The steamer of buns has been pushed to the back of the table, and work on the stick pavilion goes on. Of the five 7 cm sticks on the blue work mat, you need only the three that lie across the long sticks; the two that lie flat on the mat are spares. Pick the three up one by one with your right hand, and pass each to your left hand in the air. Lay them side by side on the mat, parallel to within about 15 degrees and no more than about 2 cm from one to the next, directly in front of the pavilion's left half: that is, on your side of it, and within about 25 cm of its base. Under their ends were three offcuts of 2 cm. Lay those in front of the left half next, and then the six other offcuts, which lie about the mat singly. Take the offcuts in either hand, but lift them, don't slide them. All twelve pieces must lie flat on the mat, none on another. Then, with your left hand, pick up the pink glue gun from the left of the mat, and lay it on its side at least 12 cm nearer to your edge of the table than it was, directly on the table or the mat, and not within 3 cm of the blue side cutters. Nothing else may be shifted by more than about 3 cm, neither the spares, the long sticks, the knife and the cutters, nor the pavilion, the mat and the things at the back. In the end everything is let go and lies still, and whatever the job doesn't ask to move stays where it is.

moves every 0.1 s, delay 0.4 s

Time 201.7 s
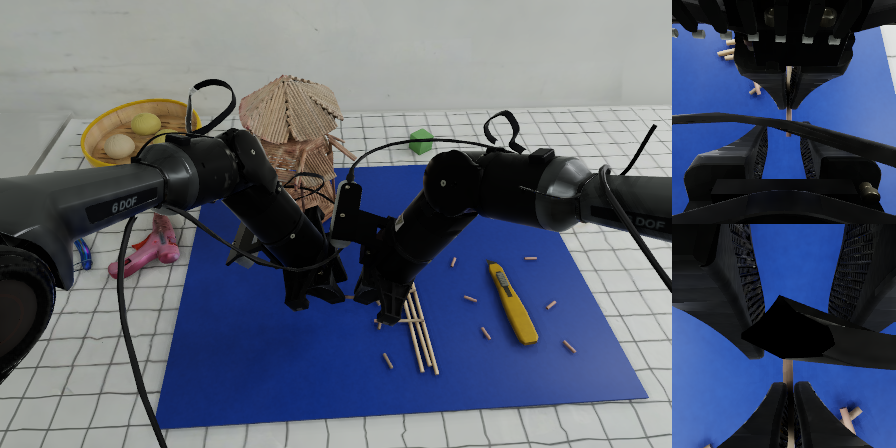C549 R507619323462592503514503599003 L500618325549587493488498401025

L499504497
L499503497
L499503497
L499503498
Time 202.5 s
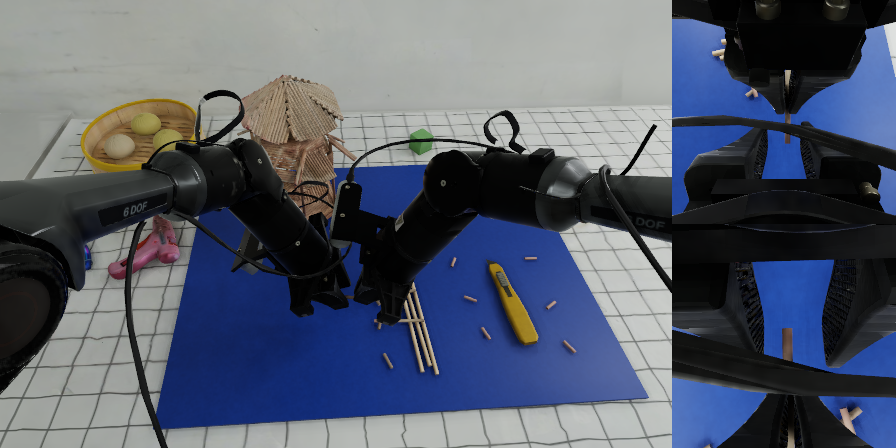C549 R507619323462592503514503599003 L501620324549587492488498401025

L500500500500500500475
L500500500500500500490
hold
hold
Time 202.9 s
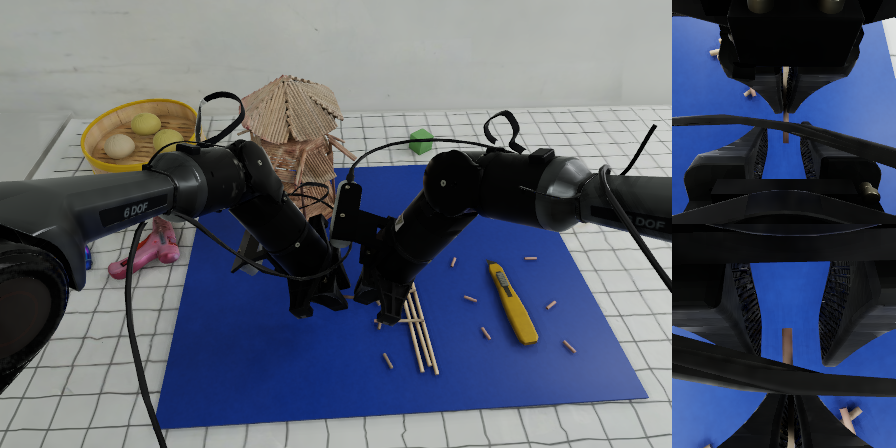C549 R507619323462592503514503599003 L501620324549587492487498401018

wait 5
R500500499500500500518
R500500499500500500518
R501500500500500500511
hold
hold
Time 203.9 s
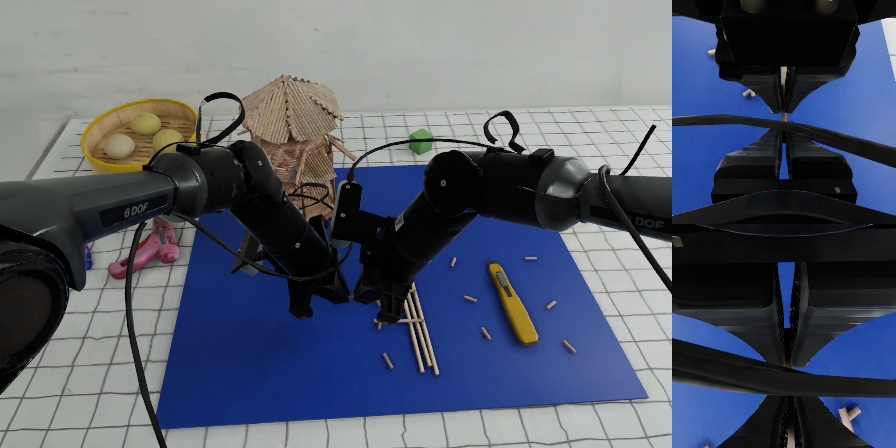C549 R507619323462592503514502599006 L501621324548587492487498401002

hold
R506497499
R510493498
R520497497500497500500 L490501500500499500499
R529502497500494500500 L481502499500497500499
R533511496500492500500 L468503500501495501499
R532516495500491500500 L459502503502494501499
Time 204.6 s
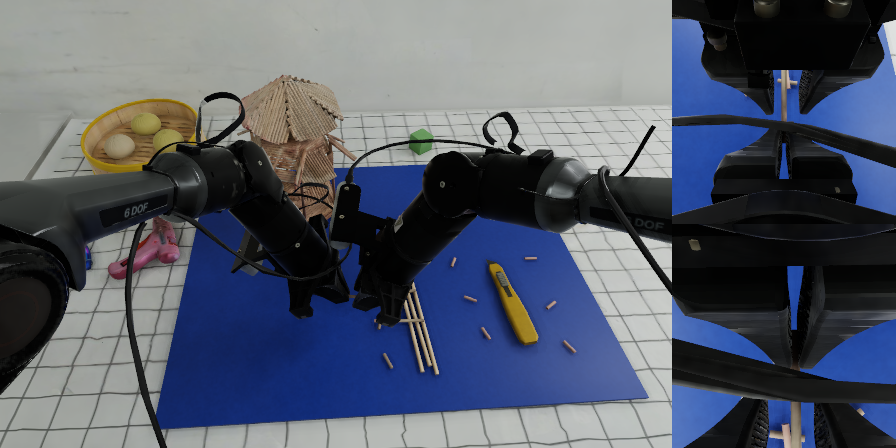C549 R507619322462592503513502599019 L501621324549587492487498401002

R526515495500492500500 L456501508502494501499
R521512498501494500500 L456500511502495501499
R512505501502497500500 L458499515501495501499
R507501503 L459498517501495501499
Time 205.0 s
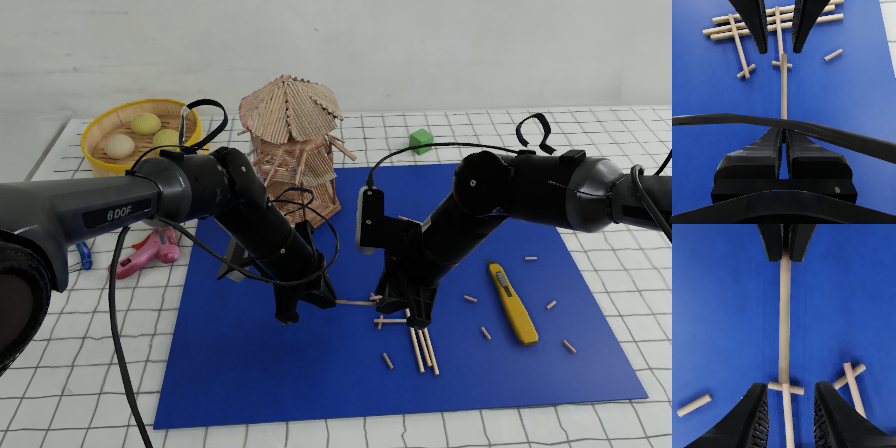C549 R517622321462592499505504600019 L493622323548587493492497400002

R503498503 L461499519500496501499
R503498503 L465500521500498502499
R503498503 L474501516500499502499
R502498502 L479506512
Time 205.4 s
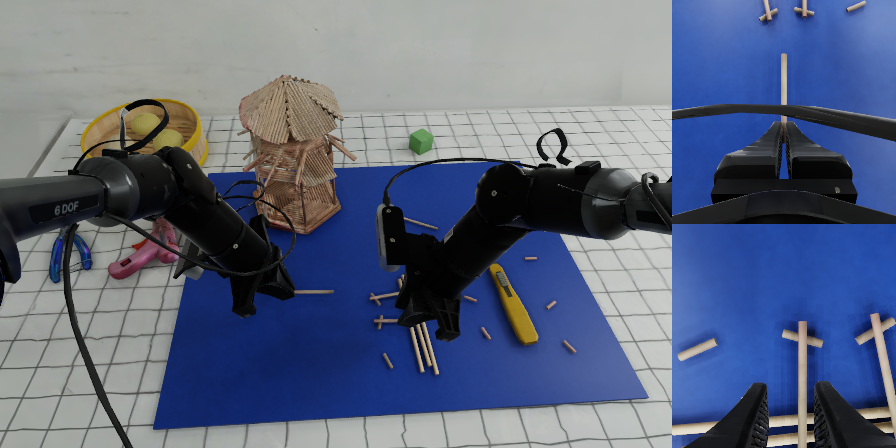C549 R521625319462592496499504600019 L481623328548588498499498400002

R502498502 L483510509
L485511508500500501499
L486510506
L488507506
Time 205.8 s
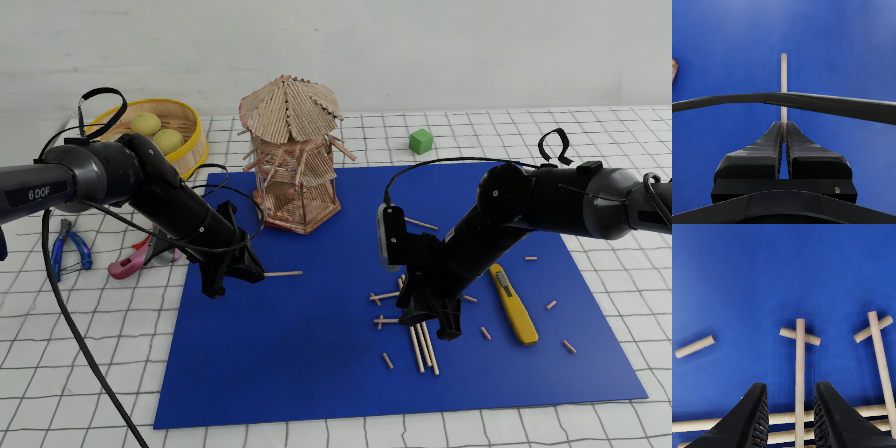C549 R522625320462592497499503600019 L471623335548588501505499400002

L491507506
L494507505
L496507504
L497507503
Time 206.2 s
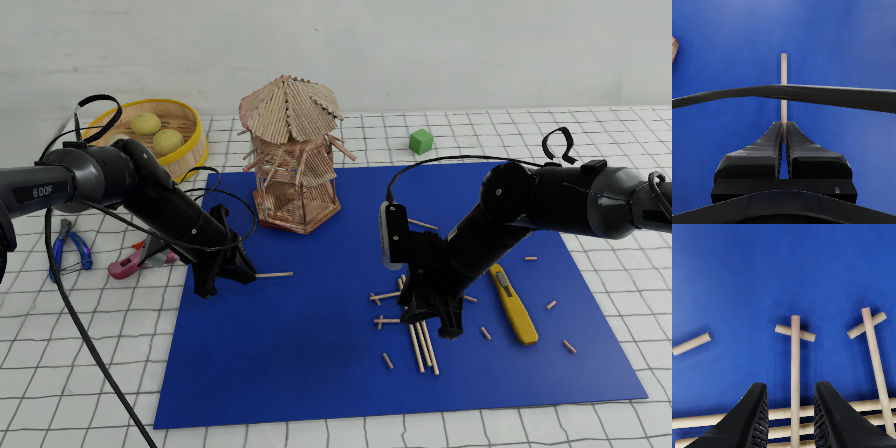C549 R522625320462592498500503600019 L467627336547588500505498400002

L497507503
L497505502
L497503500
L497501500
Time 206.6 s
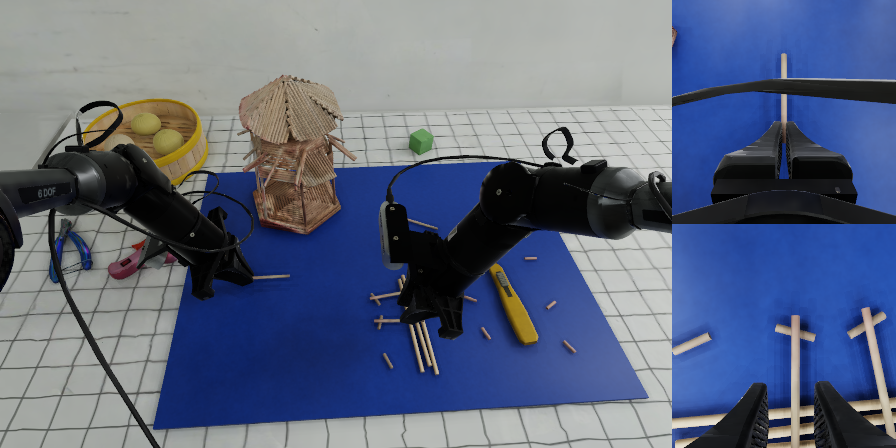C549 R522625320462592498500502600019 L466629337547588501504498400002

L498501500
L498501500
L498501500
L498501499
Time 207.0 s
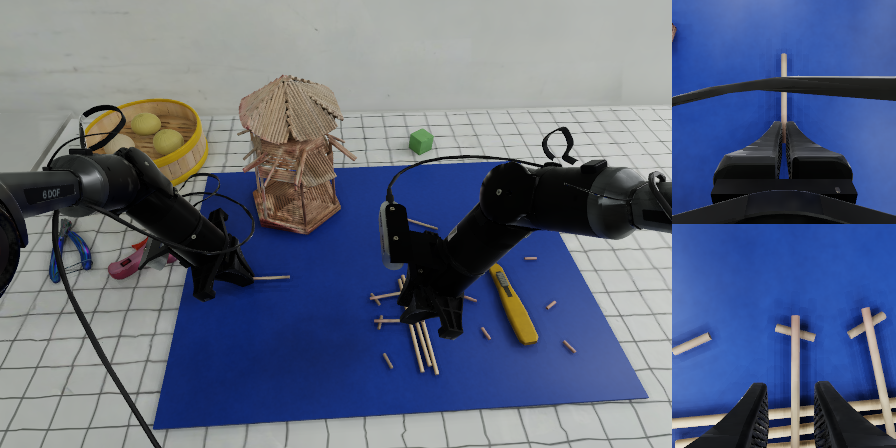C549 R522625320462592498500502600019 L466630338547588501504499400002

hold
L499500499499500500514
L500500500499500500509
hold
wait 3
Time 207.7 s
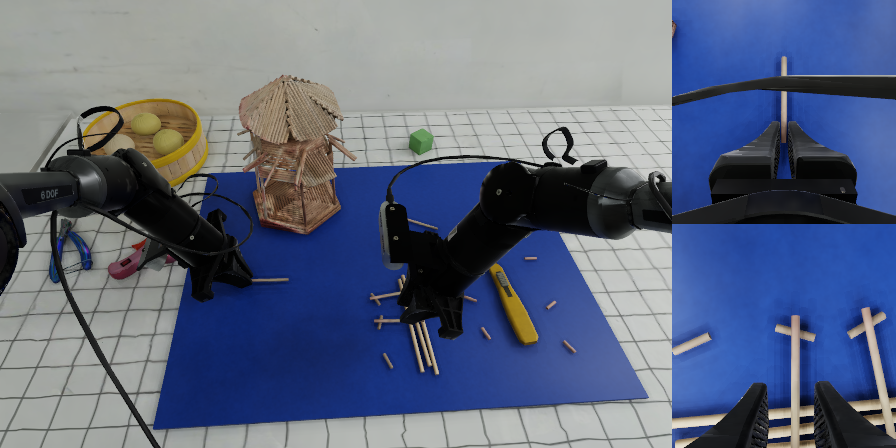C549 R522625320462592498500502600019 L465631338547588501505499400009

hold
hold
hold
hold
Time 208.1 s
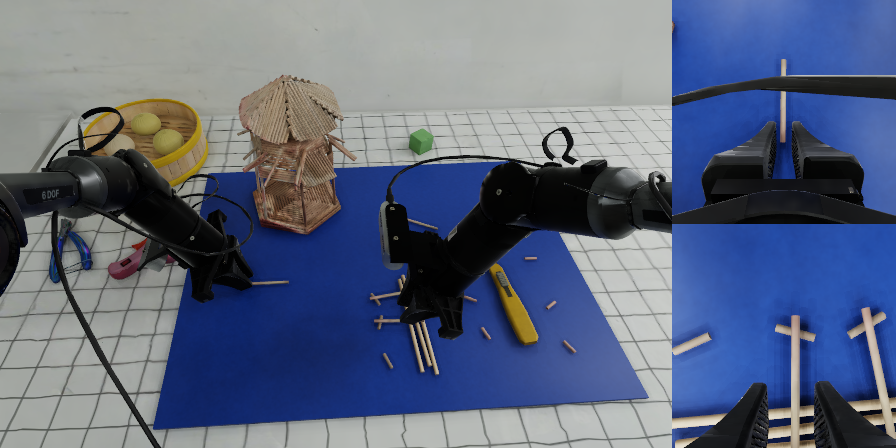C549 R522625320462592498500502600019 L465631338547588501504499400011

hold
R496507501 L497497500
R492515501 L494493499
R493520500 L489486498
R495524499 L484479497
R496518497 L485475495502502501519
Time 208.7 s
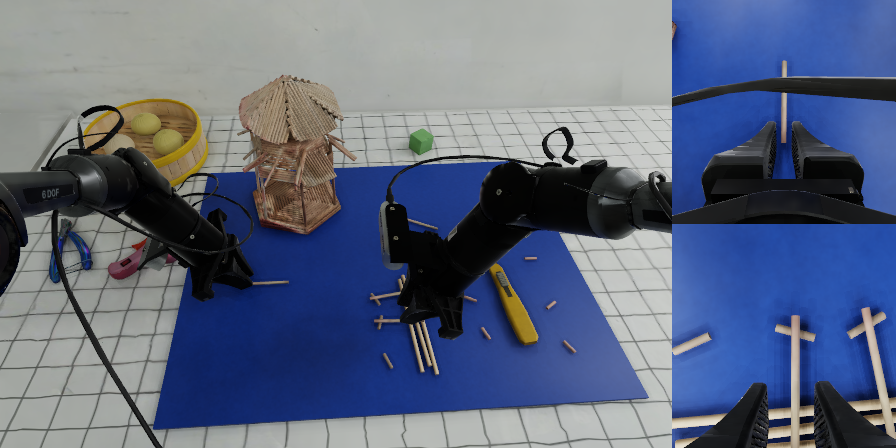C549 R522625320461592498500502600019 L465630338547588501505498400011

R497511497 L487475492502504501519
R497507497 L492482491502505501510
R498506497 L495487491501505501500
R498506496 L497492494501504501500
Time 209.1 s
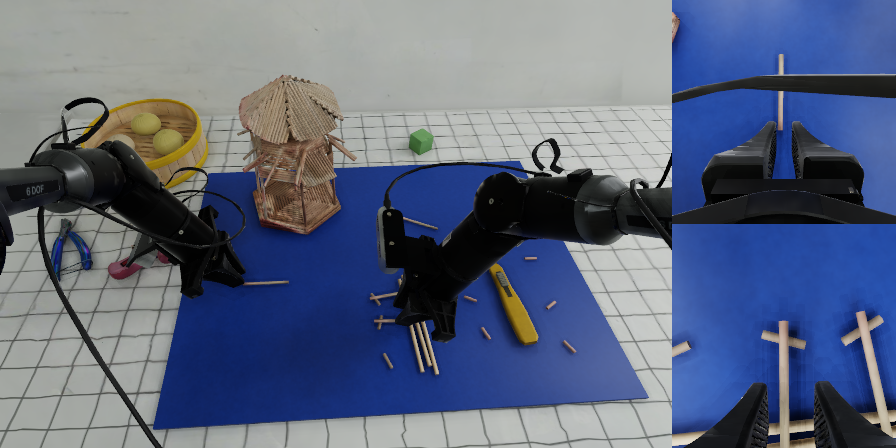C549 R521629321461592499501501600019 L462627337547588500505497400016

R498506497 L498495496
R498505497 L498497499
R499503498 L499497499
R499502499500500500481 L499497500
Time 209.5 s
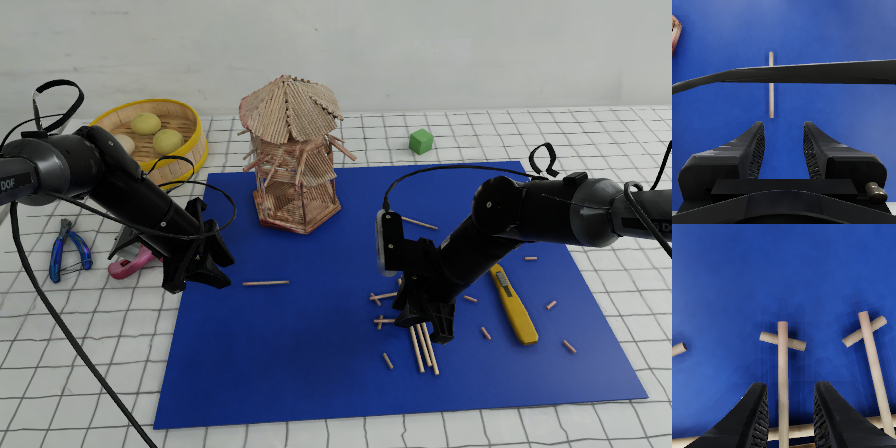C549 R521630321461592499501501600019 L460622334547588498501497400030

R500501500500500501481 L499497500
R500500500500500501495
hold
hold
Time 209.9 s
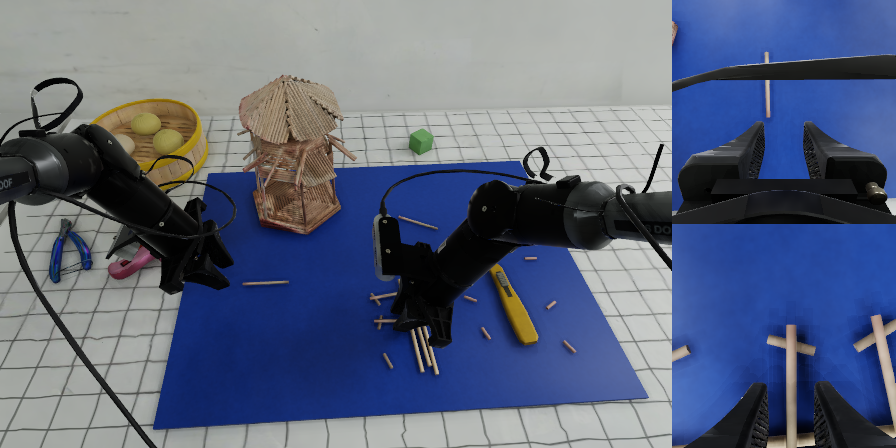C549 R520631321462592498500502600006 L460621334547588498500497400030

hold
R501494500
R500488500
R500485500
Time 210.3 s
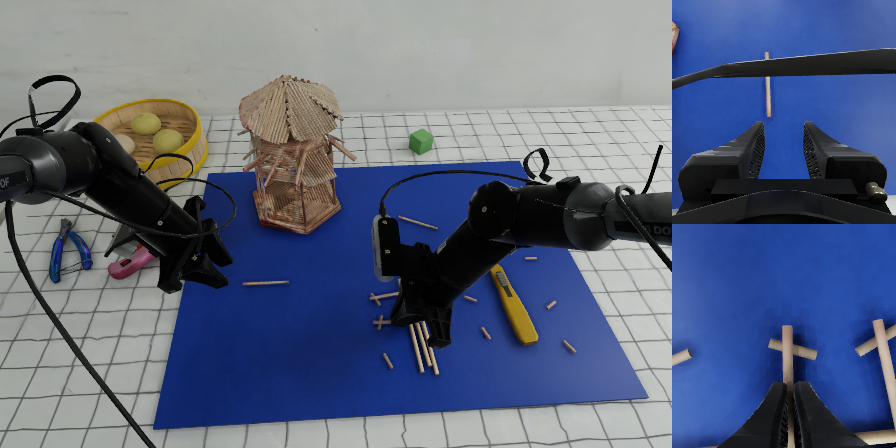C549 R520631320461592498500502600003 L460621334546589498499498400030

R500482501
R500481501
R500482501
R501483501
R501483501
R500483501
R500485501
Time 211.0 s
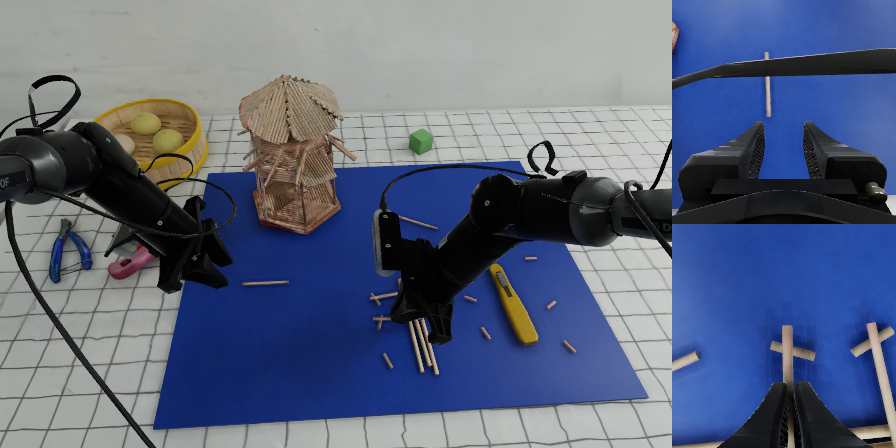C549 R520628320460592498501503600003 L460621334546589498499498400030

R501488501
R501491501
R501491501
R500491501
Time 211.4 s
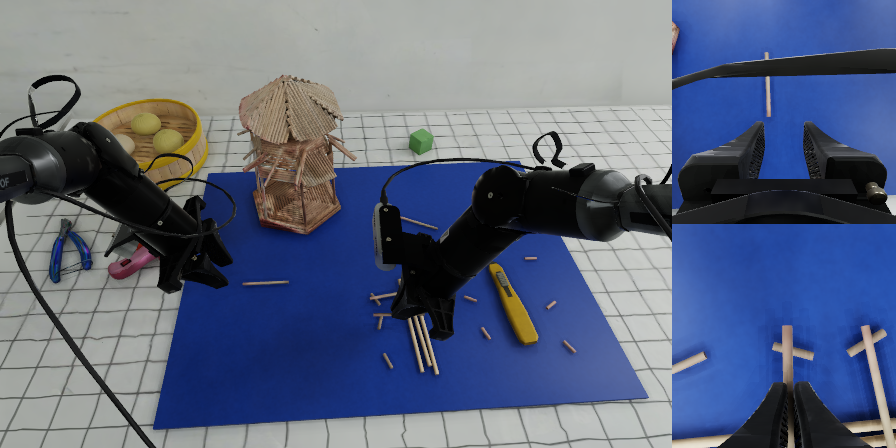C549 R520625321460592498501503600003 L460621334546589498499498400030

R500491501
R500493501
R501496501
hold
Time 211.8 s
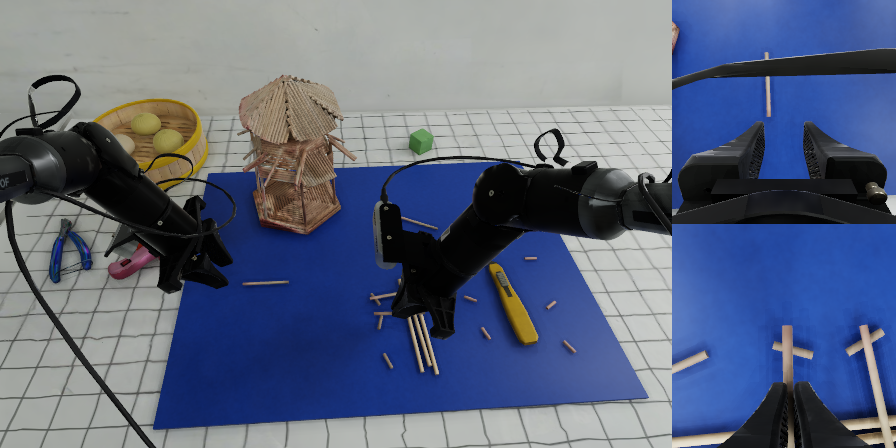C549 R520625320460592498501503600003 L460621334546589498499498400030

hold
hold
hold
R492498502500503500498 L507499498500500499494
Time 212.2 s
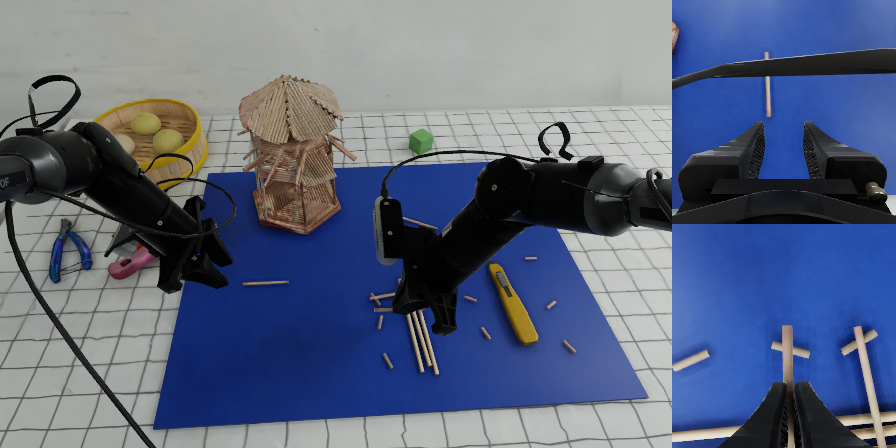C549 R520623321461592498500502600003 L460621334546589498499498400030

R484495503500505500498 L515497496500501499494
R473493504500508499498 L526496493500502499500
R465493504499510499498 L536495491500503499500
R470497503498509499498 L541494490500502498500
R477501501498507499498 L541494491500502498500
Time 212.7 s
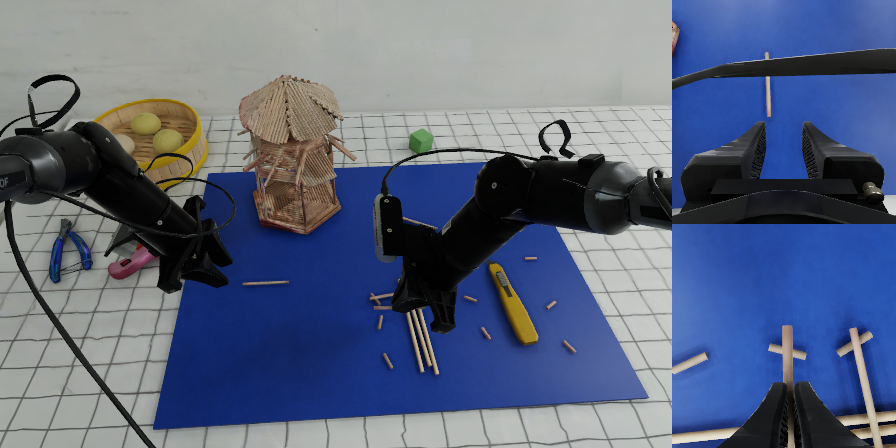C549 R518621322460592500503501600003 L460620334546589498499499400025

R488505499498504499498 L541494491
R495507499 L542494492500501498500
R498508499 L542494492500501498500
R499508499 L543494492500501497500
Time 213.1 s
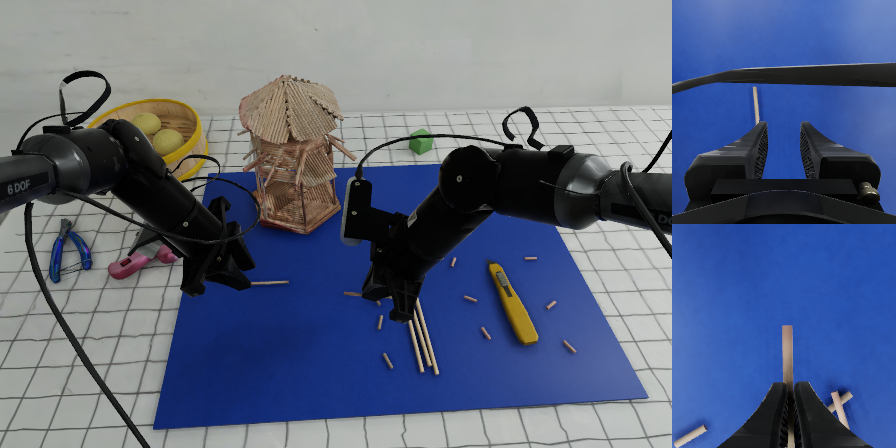C549 R509617323460592504512501599003 L470618331546588496494499400025

R499507499 L541495493500501497500
R499506498 L538496496
R499503499 L531497498501500498500
L526502499
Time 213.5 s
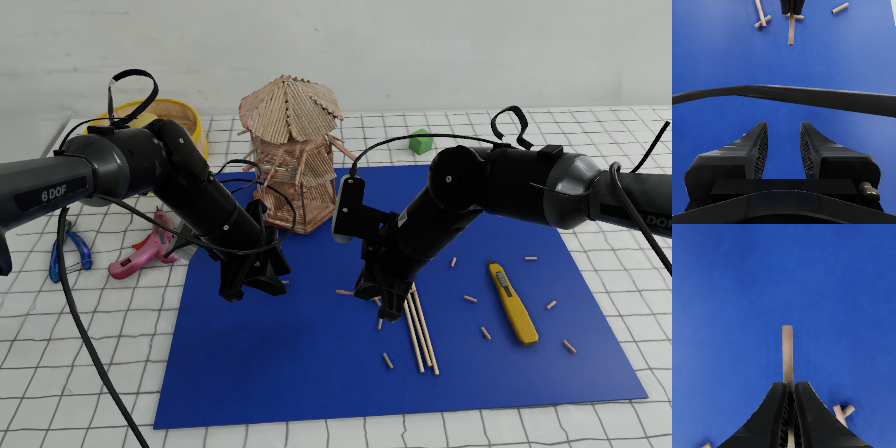C549 R507617323461592504515502599003 L482617327547588493490498401025

L522506500
L520508501
L517508501500499498500
L515507501
